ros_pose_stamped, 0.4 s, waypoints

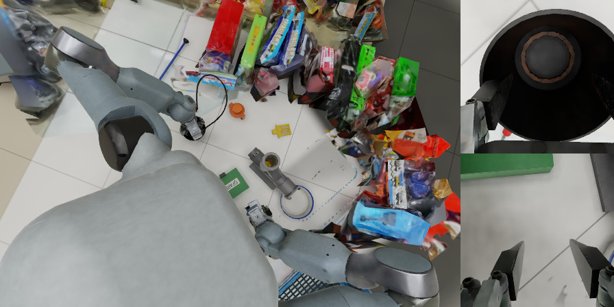R 176 -93 118, 11 22 -97, 99 0 11, 45. L 111 377 68, 0 -1 -100, -100 0 0, 74. Camera 109 29 1191, 8 14 -99, 86 -51 0
right_pose: {position: {x: 0.1759, y: -0.0928, z: 0.1181}, orientation: {x: -0.697, y: -0.706, z: -0.117, w: 0.038}}
right_gripper: {position: 0.0452}
left_pose: {position: {x: 0.1111, y: 0.3768, z: 0.0675}, orientation: {x: 0.708, y: -0.707, z: 0.000, w: 0.003}}
left_gripper: {position: 0.0742}

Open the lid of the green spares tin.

right_pose: {position: {x: 0.1488, y: -0.0014, z: 0.1035}, orientation: {x: -0.685, y: -0.712, z: -0.119, w: 0.095}}
right_gripper: {position: 0.0456}
left_pose: {position: {x: 0.1123, y: 0.3784, z: 0.1166}, orientation: {x: 0.708, y: -0.707, z: 0.001, w: 0.002}}
left_gripper: {position: 0.0737}
